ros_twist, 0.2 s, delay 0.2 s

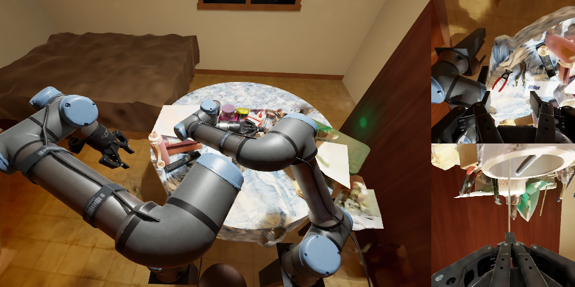R 540 -140 250, 0 -100 -5, 100 0 4, 2. L 279 412 352, 1 -38 -92, 100 4 0, 63. Camera -125 64 937, 64 3 -77, 3 -100 -2

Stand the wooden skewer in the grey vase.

right_twist: {linear: {x: 0.001, y: 0.005, z: -0.058}, angular: {x: 0.00, y: 0.00, z: 0.00}}
right_gripper: {position: 0.000}
left_twist: {linear: {x: 0.000, y: 0.000, z: 0.000}, angular: {x: 0.00, y: 0.00, z: 0.00}}
left_gripper: {position: 0.063}
